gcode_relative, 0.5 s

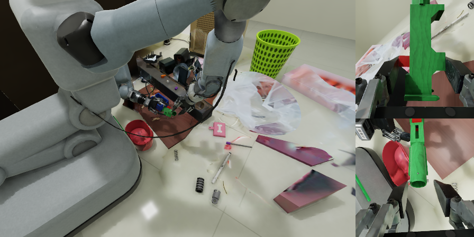R 291 -170 260, -28 46 -84, 64 -56 -52, 39. L 320 -50 165, 44 -89 -15, -74 -26 -63, 57. Camera -97 -660 893, 43 53 -74, 77 -63 0

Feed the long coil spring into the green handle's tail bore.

T1 G91 G1 X0.2 Y-0.3 Z-0.4 A-0.1 B0.1 C0.1 S39.8
T2 G91 G1 X0.2 Y0.1 Z0.3 A0.0 B0.0 C0.0 S17.2
